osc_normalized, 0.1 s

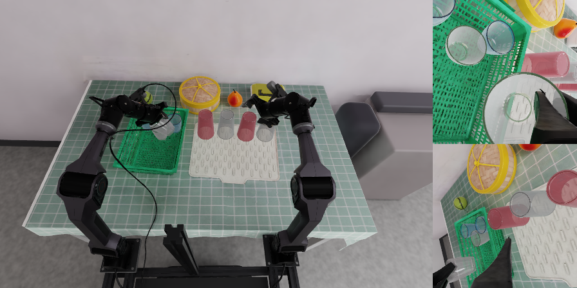R 445 -201 261, 52 43 -73, -30 -71 -64, 86. L 447 151 231, 47 -44 -77, 18 -80 57, 14. Camera -147 -25 926, 56 -4 -83, -3 -100 3

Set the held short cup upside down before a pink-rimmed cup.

[-0.031, 0.067, 0.036, 0.093, 0.025, -0.022, -0.75, -0.007, -0.060, 0.053, -0.091, 0.016, 0.020, 1.00]
